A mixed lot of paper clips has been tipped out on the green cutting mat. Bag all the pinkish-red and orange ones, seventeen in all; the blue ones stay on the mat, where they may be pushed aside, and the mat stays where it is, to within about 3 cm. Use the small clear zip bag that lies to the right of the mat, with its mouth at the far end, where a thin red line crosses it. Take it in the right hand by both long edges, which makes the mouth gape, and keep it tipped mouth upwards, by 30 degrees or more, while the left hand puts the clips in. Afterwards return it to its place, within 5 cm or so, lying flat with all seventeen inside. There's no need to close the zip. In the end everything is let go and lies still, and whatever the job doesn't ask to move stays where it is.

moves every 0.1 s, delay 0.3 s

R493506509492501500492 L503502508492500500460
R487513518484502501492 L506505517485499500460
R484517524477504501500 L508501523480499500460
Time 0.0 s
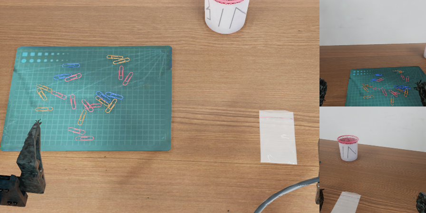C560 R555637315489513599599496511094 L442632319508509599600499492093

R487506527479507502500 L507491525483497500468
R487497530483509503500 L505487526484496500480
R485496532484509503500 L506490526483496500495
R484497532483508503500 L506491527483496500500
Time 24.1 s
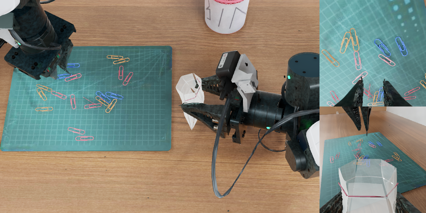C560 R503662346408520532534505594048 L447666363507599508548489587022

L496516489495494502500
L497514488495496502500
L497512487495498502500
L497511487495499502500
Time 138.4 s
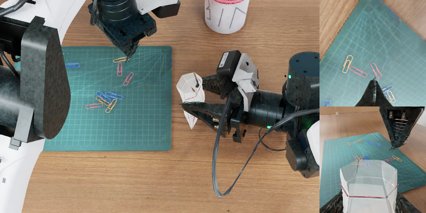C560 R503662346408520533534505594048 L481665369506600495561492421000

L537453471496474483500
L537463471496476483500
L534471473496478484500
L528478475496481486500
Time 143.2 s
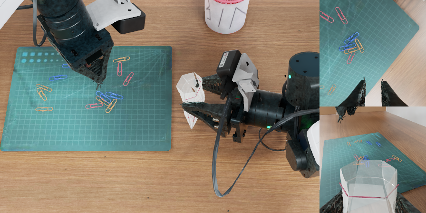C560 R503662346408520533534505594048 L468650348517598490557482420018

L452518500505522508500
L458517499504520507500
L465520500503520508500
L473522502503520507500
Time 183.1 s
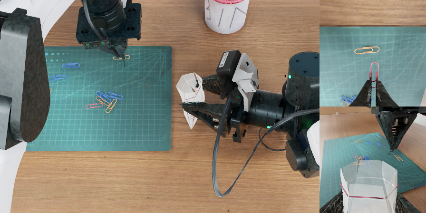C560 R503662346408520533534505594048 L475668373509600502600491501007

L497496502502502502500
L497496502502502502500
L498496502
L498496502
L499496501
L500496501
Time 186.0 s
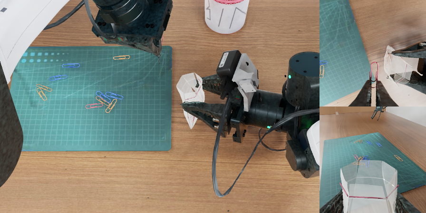C560 R503662346408520533534505594048 L493643355533594504591470471007

L519513484494504498500
L517514485494503499500
L515515487494502499500
L514516487493501500500
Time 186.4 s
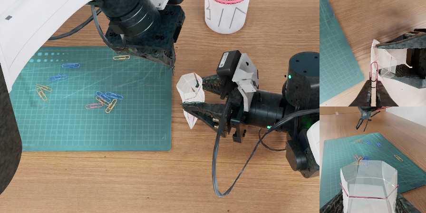C560 R503662346408520533534505594048 L498644350537593500588466466007

L514517488493500500500
L513518488493500500500
L511519488492500500500
L509518490493500500500
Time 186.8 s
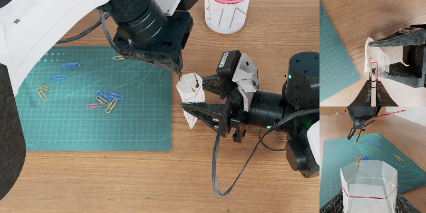C560 R503662346408520533534505594048 L500644348536593499587465464007

L508517491493500500500
L508517491493501500500
L508517491494501500500
L508517491494501500500
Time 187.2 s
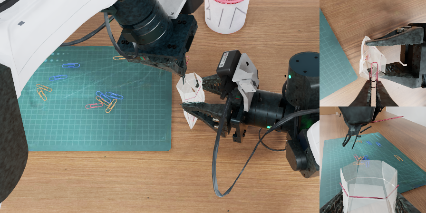C560 R503662346408520533534505594048 L501645347536593498587465465007

L508517491493500500500
L508516492494500500500
L508515492494500500500
L508515492494501500500
L508515492494501500500
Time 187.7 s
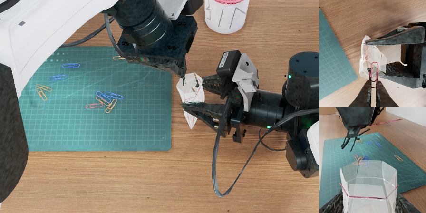C560 R503662346408520533534505594048 L501645347536593498587465465007

L508515492494501500500
L508515492494501500500
L508515492494501500500
L508515492494501500500
L508515492494501500500
L508515492494501500500
L507515493494500500500
L504514495494500500500
L501511496496499501500
L501507497
L500506498
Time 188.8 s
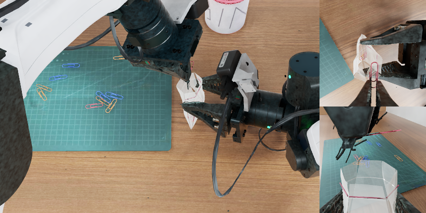C560 R503662346408520533534505594048 L503646346536593496587464465007

L500506498
L500506498
L500506498
L500505499
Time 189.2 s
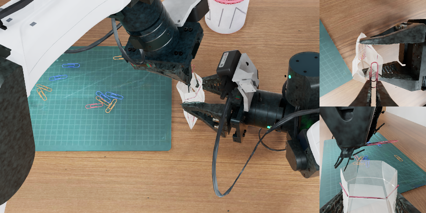C560 R503662346408520533534505594048 L503648345536593494587464466007

L500505499
L500513499497501501500
L500521499496502502500
L500521499496502502500
L500517499497502502500
L500510500499501501514
L500507500499501501507
L500507500
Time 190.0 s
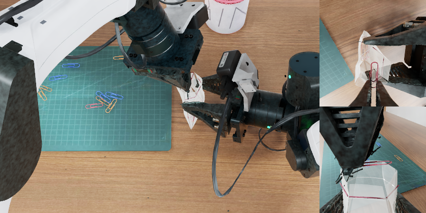C560 R503662346408520533534505594048 L503652345534593491588465467007

L500505500
L496492502501509503500
L493478504503517505500
L486475517507523505508
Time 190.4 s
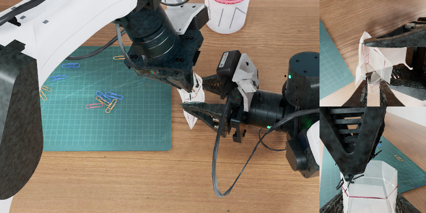C560 R503662346408520533534505594048 L503653345534593491588465467014

L481478532512526504508
L474493538512527505505
L465506541511525506500
L468511534509521505500
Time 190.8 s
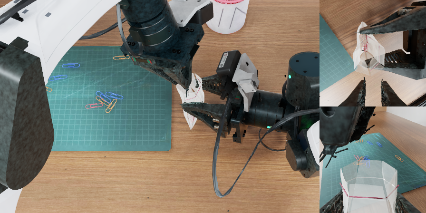C560 R503662346407520532534505594048 L502646344528595484583468455019

L468513532509521505500
L467513531511521504500
L469512529510519504500
L466514531510520505500
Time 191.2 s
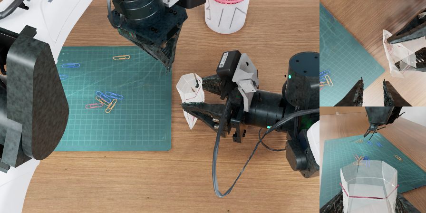C560 R503662346408520532534505594048 L495648354522597486572474436022

L466516532510521506500
L468516527509519506500
L467518527508520507500
L468519530509522507500
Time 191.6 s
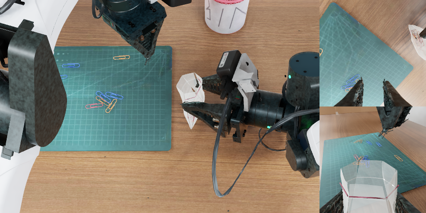C560 R503662346408520533534505594048 L487652362517598490560481422022

L473517525508519506500
L478521519506519507500
L484520517505518507500
L487523514504518507500
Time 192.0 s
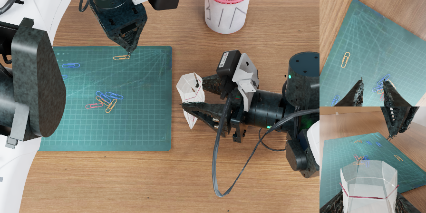C560 R503662346408520533534505594048 L480657368512599494547489412022

L489518511503513505500
L490514509502511505500
L492514506501509504500
L493516507501509504500
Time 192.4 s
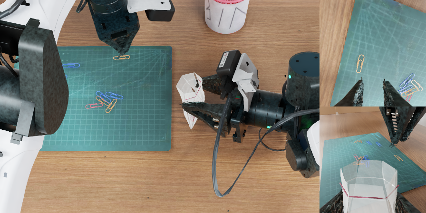C560 R503662346408520533534505594048 L476664372507600496531494405022

L494514506501508504500
L494513505501508504500
L494513506501507504500
L494513506501507504500
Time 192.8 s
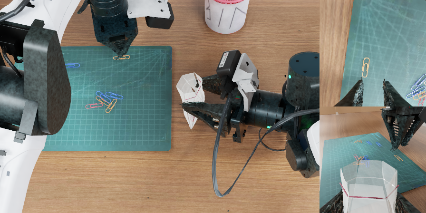C560 R503662346408520533534505594048 L475669374504600497522497402022

L494513505500506503500
L495509505501505503500
L496504506502503502500
L497501506502502501500
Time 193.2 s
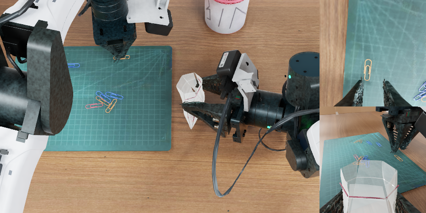C560 R503662346408520533534505594048 L474672374501600497516497401022

L497501505
L497501505
L497501505
L497501505
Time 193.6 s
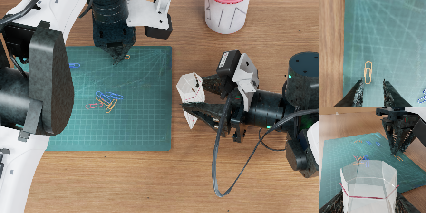C560 R503662346408520533534505594048 L474673374500600497514497401022

L497501505
L497501505
L497501505
L497501504
L497501504
L497501503
L497501504
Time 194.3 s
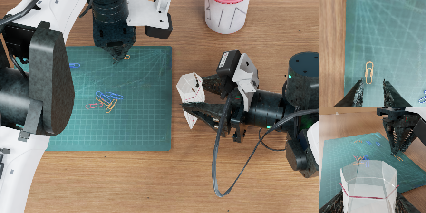C560 R503662346408520533534505594048 L474673375500600497514497401022

L497501504
L497501504
L497501504
L497501503
L497501503
L497501503
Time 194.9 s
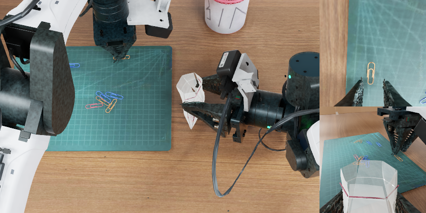C560 R503662346408520533534505594048 L474673375501600498514498401022

L497501503
L497501503
L497501503
L497502503
L497501502
L496508503500505502500
L496514503500509503500
L496518502499508503500
L496518500498505503500
L497517498498503502500
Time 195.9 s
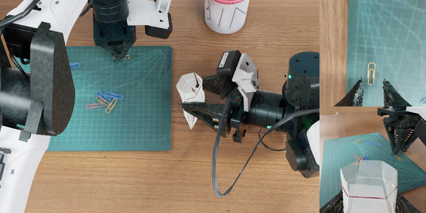C560 R503662346408520533534505594048 L474674375500600498512498401022

L497517498498502502500
L497517496497502502500
L497520494495502502500
L496524493495501503500
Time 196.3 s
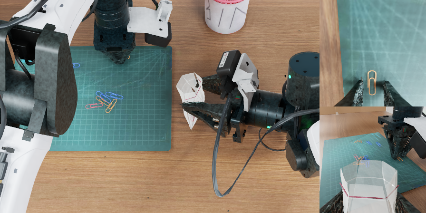C560 R503662346408520533534505594048 L474678375499600497507497400022

L496528493494501503500
L496526492494501503495
L496525493494501503495
L496524494495501503494
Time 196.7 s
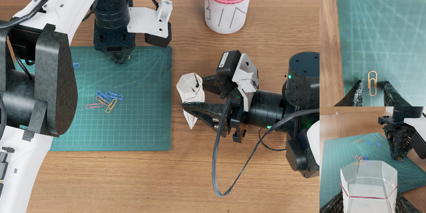C560 R503662346408520533534505594048 L474678375499600497507497400022

L496523496496501502494
L496520497497501502494
L497517498498501502495
L497497504503501501495
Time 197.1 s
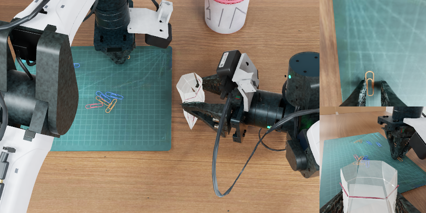C560 R503662346408520533534505594048 L474678375498600495507495400016

L499476508507501500495
L499470509508500500495
L499463509509500499495
L499464509509500499495
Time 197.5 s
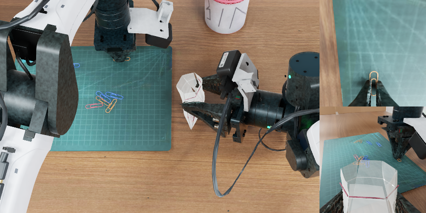C560 R503662346408520533534505594048 L474678375499600496506496400007

L499466508508500499507
L499472507507500499500
L498478505505500500500
L498479505505500500500
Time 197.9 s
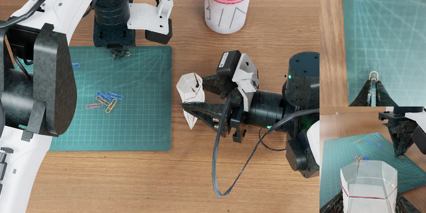C560 R503662346408520533534505594048 L474675376499600499506499400007

L498479505505500500500
L498479505505500500500
L498479505505500500500
L499479505505500500500
L498479505505500500500
L499479505505500500500
L499480505505500499500
L499480505505500499500
L499480504505500499500
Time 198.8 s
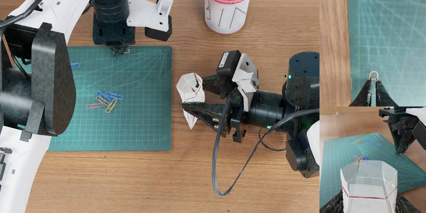C560 R503662346408520533534505594048 L474674376499600500506500400007

L499482504504500500500
L499485503504500500500
L499486503504500500500
L499486503503500500500
L499486502
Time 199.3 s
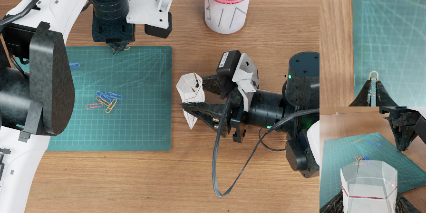C560 R503662346408520533534505594048 L474672377499600501506502400007

L499486503503500500500
L499486504503500500500
L499486504504500500500
L500487505504500499500
L499489503503500500500
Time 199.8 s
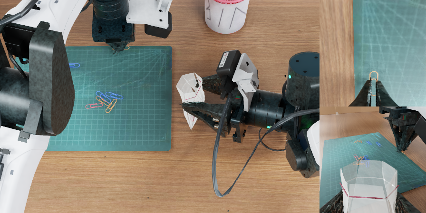C560 R503662346408520533534505594048 L474672377499600502506502400007

L499489502
L499489502
L505482496501493497500
L511475490499486495500
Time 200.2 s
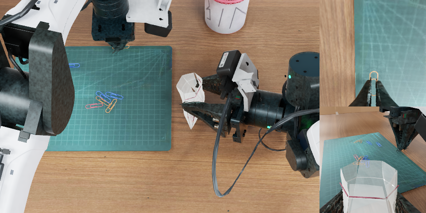C560 R503662346408520533534505594048 L474671377499600502506502400007

L516468485497480492500
L522464484498477490500
L525461486499476489500
L524461483498475488500
L524464481496474488500
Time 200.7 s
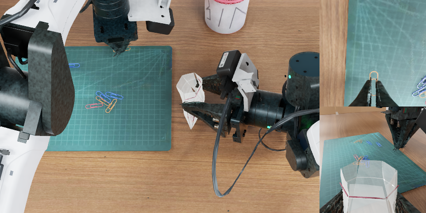C560 R503662346408520533534505594048 L476669374501600498518498402007

L523468480494473489500
L523469480494473489500
L523469479494474489500
L523468479495474488500
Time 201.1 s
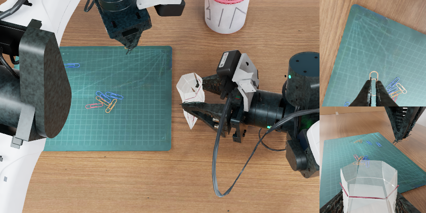C560 R503662346408520533534505594048 L482659369510599496540493409007

L524466481496474488500
L524468480495473488500
L525472479494473488500
L526478477493474489500
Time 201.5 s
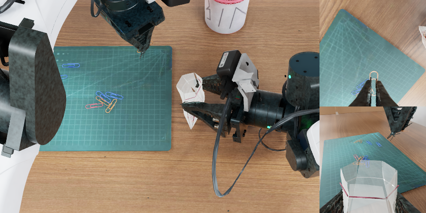C560 R503662346408520533534505594048 L487652363519598494560483422007

L526481475493474489500
L526487474493474489500
L523490475492475489500
L517492480493480491500
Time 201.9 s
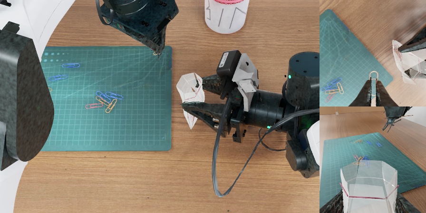C560 R503662346408520533534505594048 L493647359528596495574476437007

L512497485493486495500
L509501488494492498500
L509503490496495499500
L508503491497497499500
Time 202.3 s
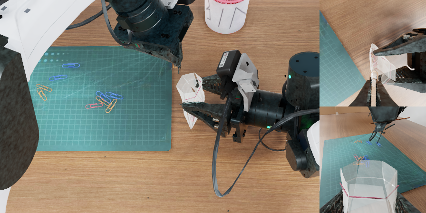C560 R503662346408520533534505594048 L500645352536593497584466457007

L506504492497498500500
L505503494497498500500
L505505494497498500500
L505507494497498500500
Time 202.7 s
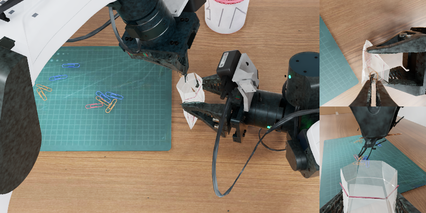C560 R503662346408520533534505594048 L502647350536593495586464464007

L504507494
L503506496
L502505497
L501504498
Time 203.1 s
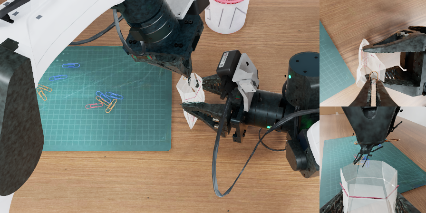C560 R503662346408520533534505594048 L504648348536593494587464465007

L501504498
L501504497
L501504497
L501504497
L501504498
L501504498
L501503498
L501503498
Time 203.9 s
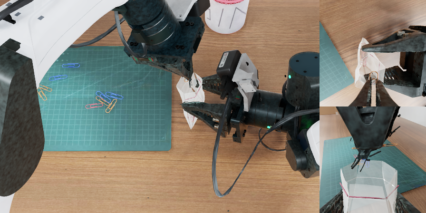C560 R503662346408520533534505594048 L504648348536593493587464466007

L501503498
L501503498
L502502498
L501501498
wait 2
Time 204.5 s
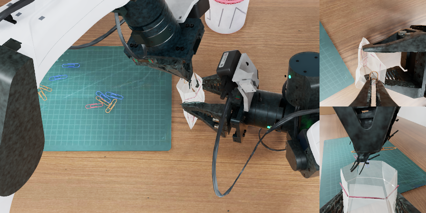C560 R503662346408520533534505594048 L504649348536593493587464467007

hold
hold
hold
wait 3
L501508500499501501500
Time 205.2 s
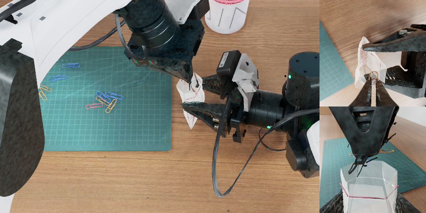C560 R503662346408520533534505594048 L504649347536593493587464467007

L500516501498502502500
L500517500497502502500
L499518500497501502500
L499517500497501502514
L499514500497502502507
L499512500498502502500
L499510500
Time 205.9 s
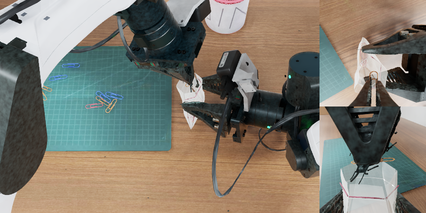C560 R503662346408520533534505594048 L504651347536593492587464467007

L495495501498494502500
L492482502497486504500
L482477505496478505500
L474471513500474505500
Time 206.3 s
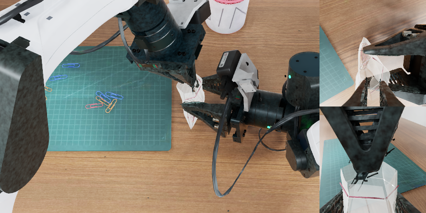C560 R503662346408520533534505594048 L504652347535593491587464467014

L463476517502473505500
L453481519502473505500
L458488514502479505500
L458499511500480506500
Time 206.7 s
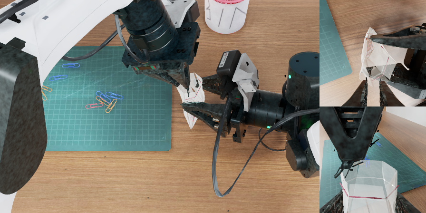C560 R503662346408520533534505594048 L501650346532594490593467485014

L457504509499480506500
L461502509500482506500
L457501510501480506500
L455501510501479506500
